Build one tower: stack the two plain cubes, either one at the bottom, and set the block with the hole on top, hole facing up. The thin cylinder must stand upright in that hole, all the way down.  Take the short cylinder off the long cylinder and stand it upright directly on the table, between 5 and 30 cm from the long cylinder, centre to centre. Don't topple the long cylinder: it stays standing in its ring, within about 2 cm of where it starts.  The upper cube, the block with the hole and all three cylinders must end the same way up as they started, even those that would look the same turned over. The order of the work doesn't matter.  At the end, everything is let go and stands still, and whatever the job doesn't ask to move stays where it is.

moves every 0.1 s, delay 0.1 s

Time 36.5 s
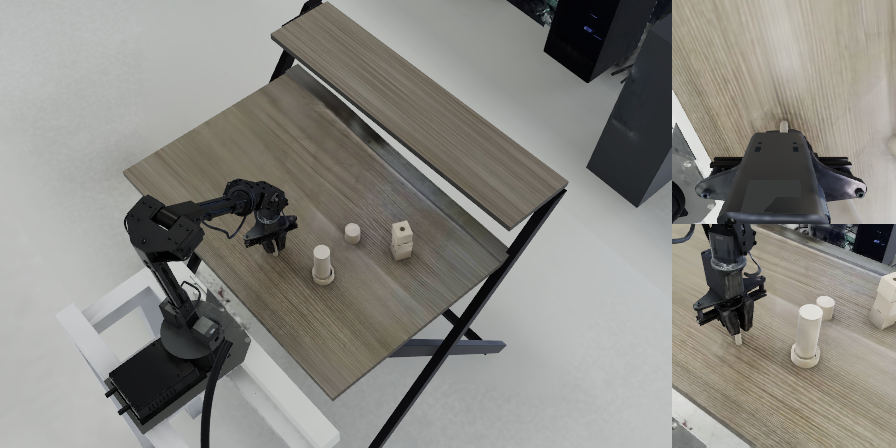C557 R473815439501600496409499459007

R524473504492501495494
R535474502489503495494
R538477503489503495494
R535481502490502496494
R530483502492501497494
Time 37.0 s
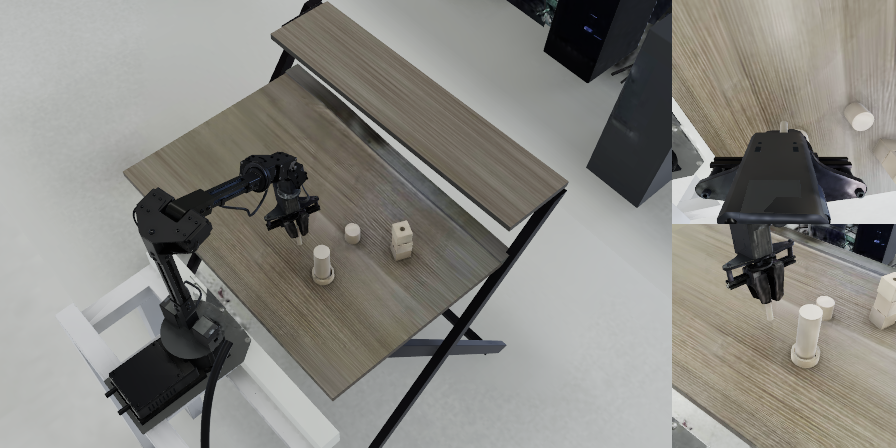C557 R487803442509597479409500459007

R531484501492502497493
R534484501491502497494
R531485501492501497493
R532486501492501497494
R534485501491502497494
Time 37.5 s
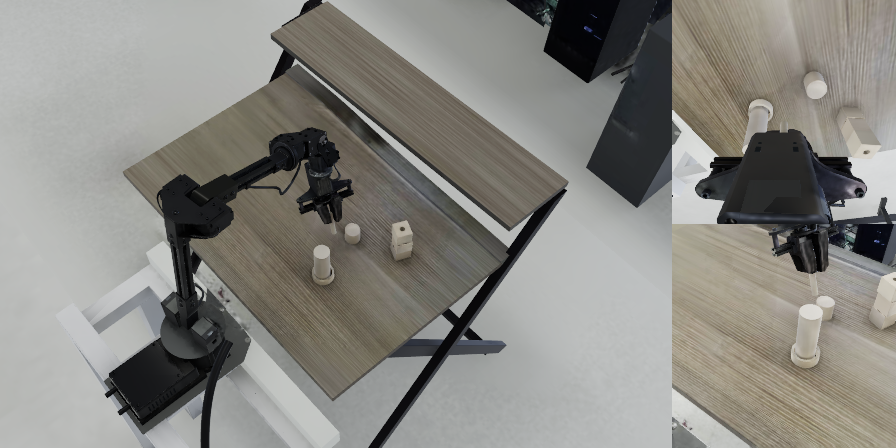C557 R502796443515593465408500461007

R532486501492502497494
R532487501491501497494
R534487501490502496493
R530489500492502497493
R526492499493502498494
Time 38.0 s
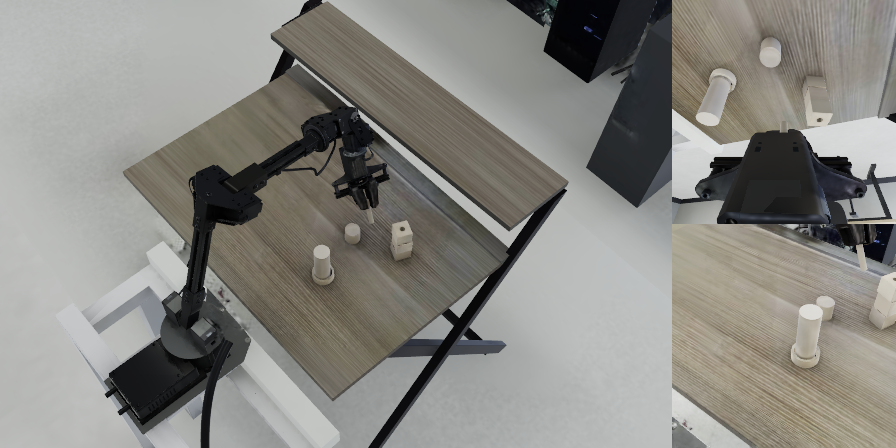C557 R518790445521585451407501462007

R523493499493502498494
R519494499495502498494
R515496499496501499493
R512498498496501499493
R510500498497502499493
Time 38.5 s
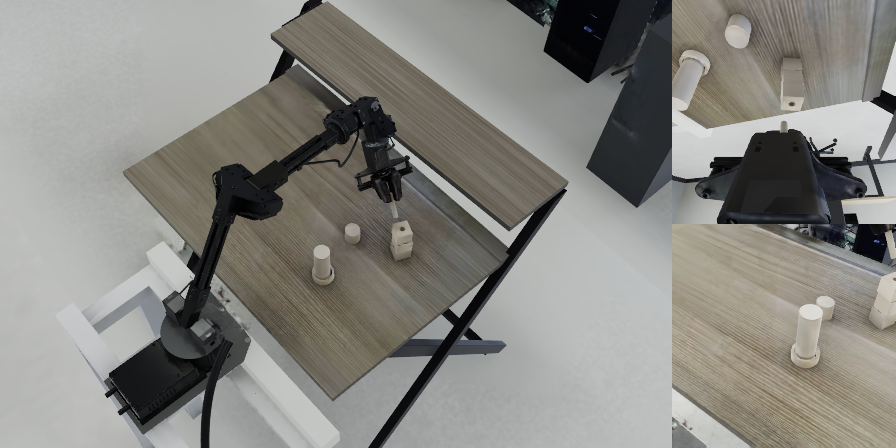C557 R527788446524579444407502463007

R509501497
R508501497498501500493
R505501496501501501493
R502502495506501502493
R501503495506500502493
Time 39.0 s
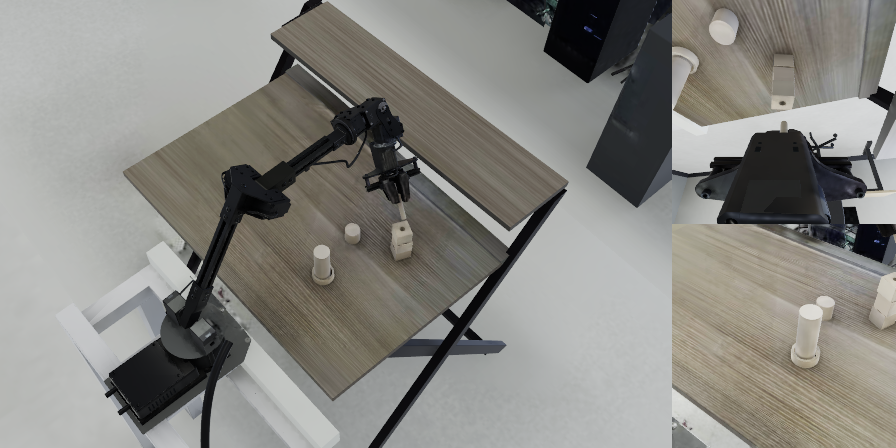C557 R529789446522580444407501464007

R501503496505500502493
R501501498503500501494
R502499498
R501498498
R501497498
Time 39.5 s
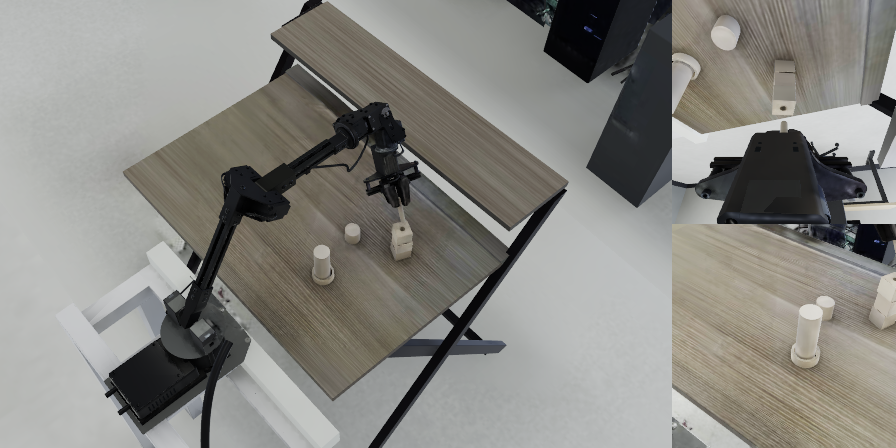C557 R529790446521582447407501464007

R501498498
R501498498
R501499498
hold
hold
hold
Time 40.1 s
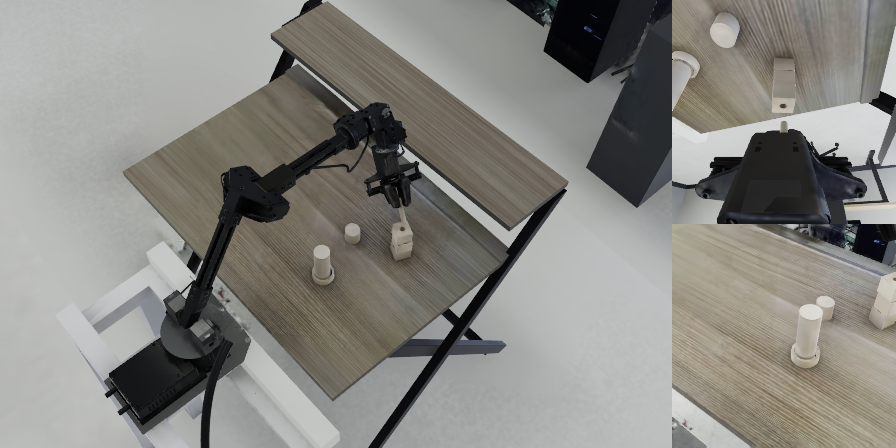C557 R529790445522582447407501464007

hold
R501502499501501500493
R500505499502501501493
R500508499
R500508498501501501493
R500507498503501501493
R501507498504501501493
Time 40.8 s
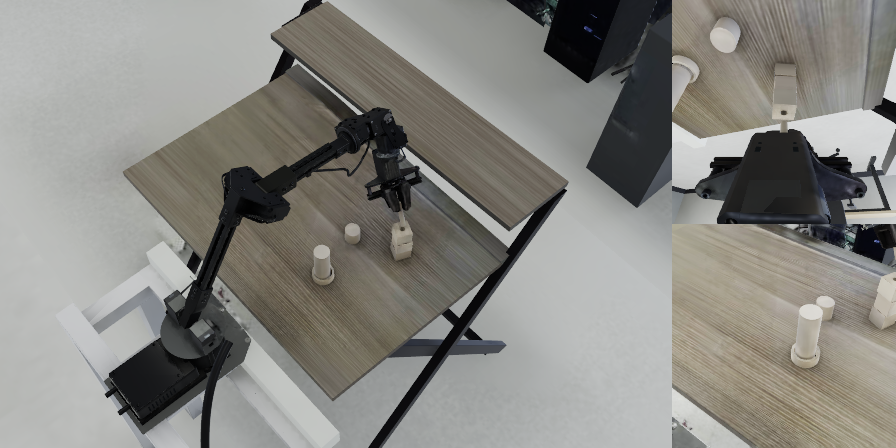C557 R529793445520585450407500463007

R500504499
R500504499501500501493
R500505500502500501493
R500504500503500501493
R500503500504500501493
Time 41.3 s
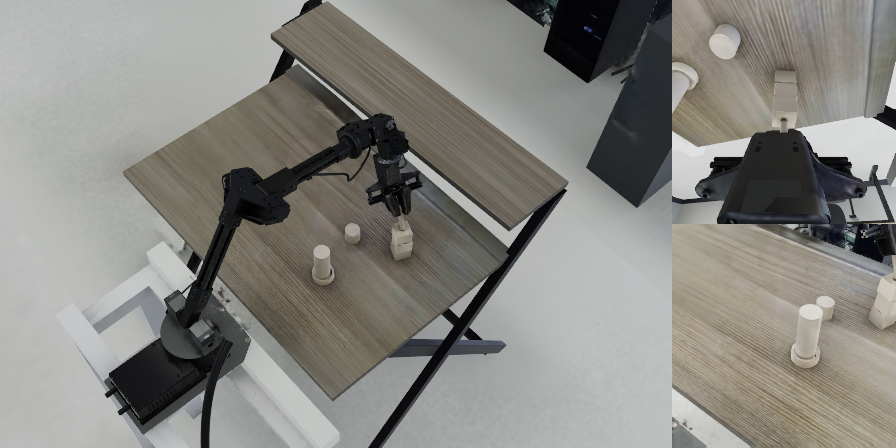C557 R530796445518587454407500463007

R500502499505501502493
R499502500506501503493
R501500498509500503493
R501499497512500504494
R502500495513501505493
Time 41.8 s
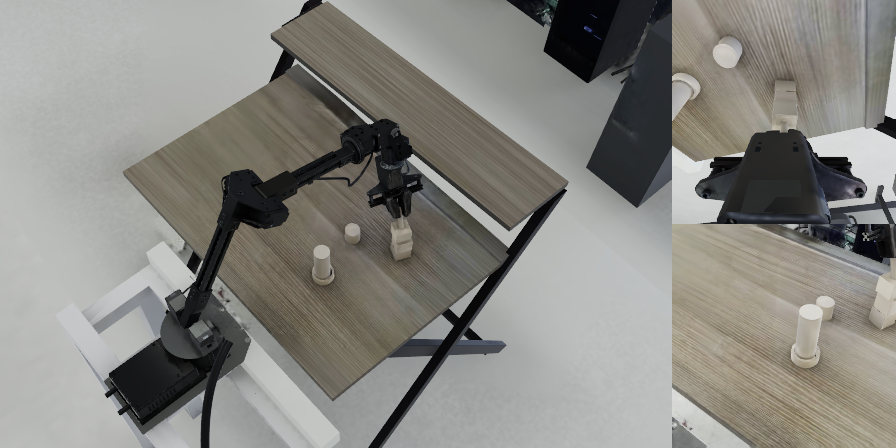C557 R530796444513594468407500464007

R502501495513500505493
R502501495513501505493
R502503495512501505494
R502504494511500504494
R501505495510500504493
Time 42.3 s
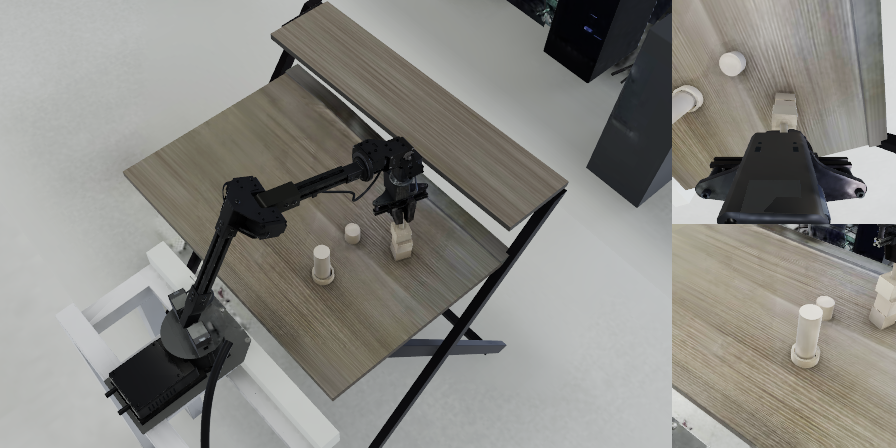C557 R531797442503599490407500463007

R501503497505501502493
R501504498502501501493
R500506500502500501493
R500508499502500502493
R501508498
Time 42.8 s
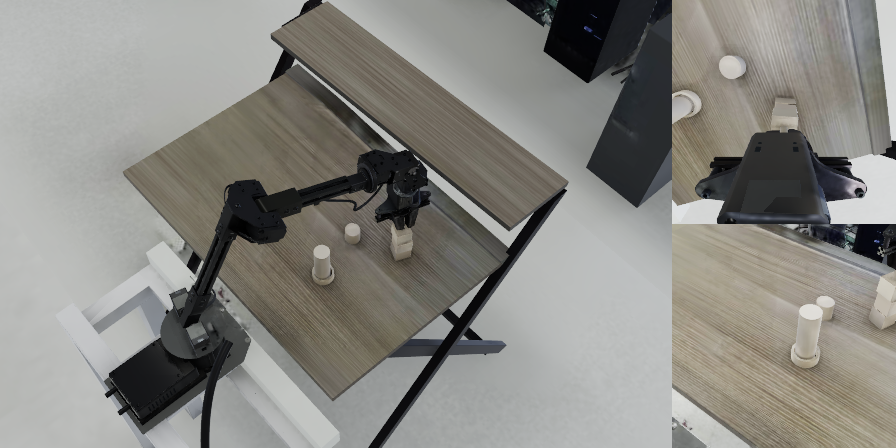C557 R531799441501600497407500464007

R501507499502500501493
R500508500
R500507499
R500505500
R500504499
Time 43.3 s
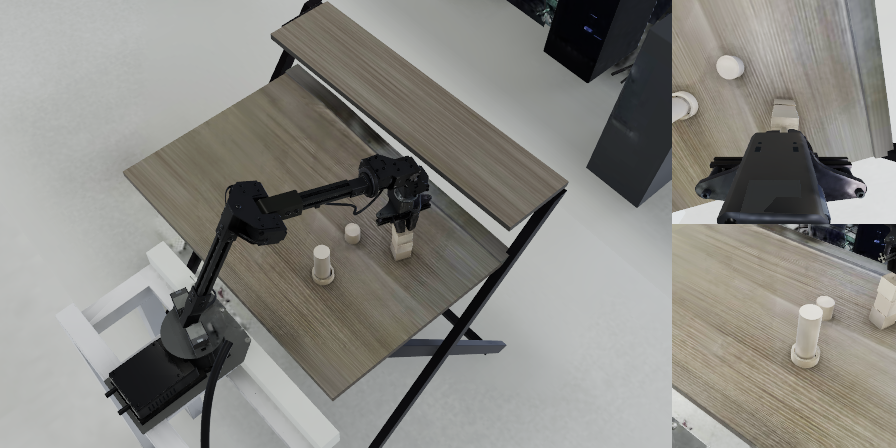C557 R531800441501600499407501464007

R500504500
R500503500
R499504500
hold
hold
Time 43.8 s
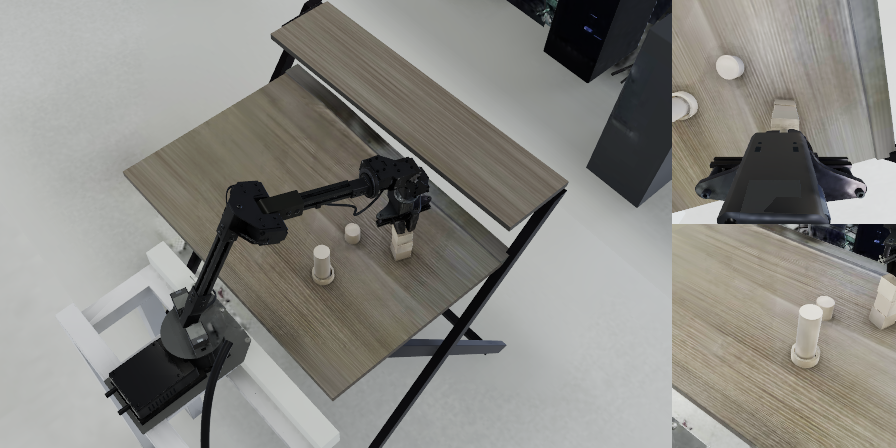C557 R531801441500600499407500463007

hold
hold
hold
R500500500500500501515
R500500500500500501515
R500499500500500500511
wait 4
R501490500500500499527
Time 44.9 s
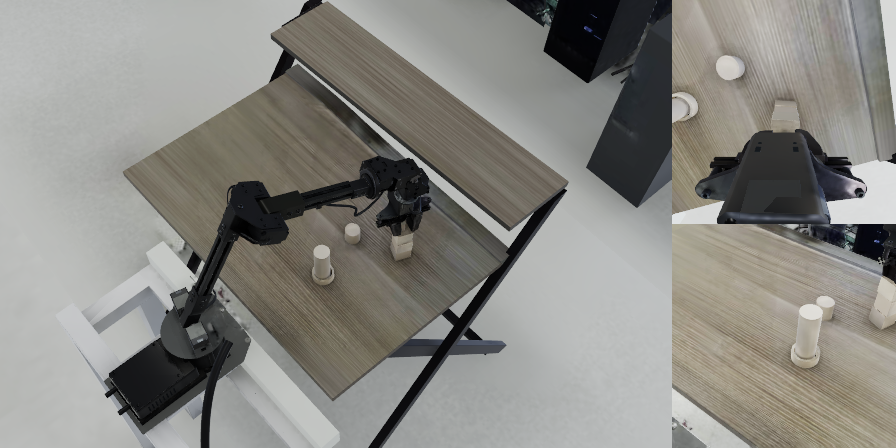C557 R531801441499600499407499464021

R501481501500500498527
R500475500500501499515
R500470499
R495470498
R492470495
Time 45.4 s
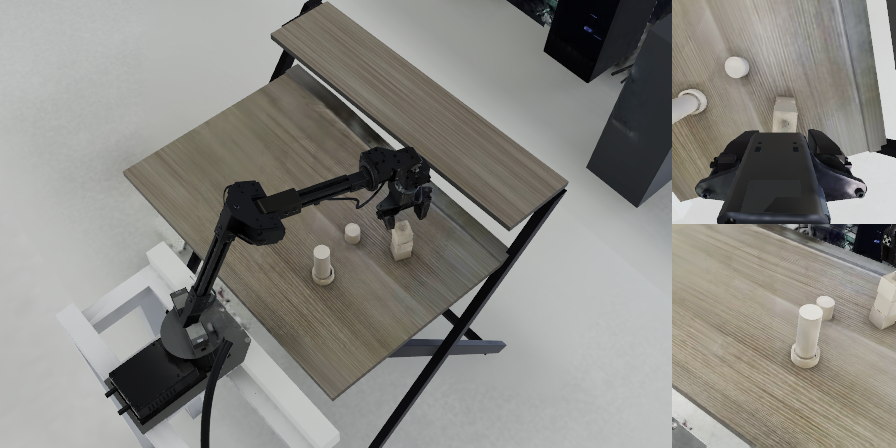C557 R530792441499600499407499463047

R492473495
R492476495
R495486496
R499493498
R500497499
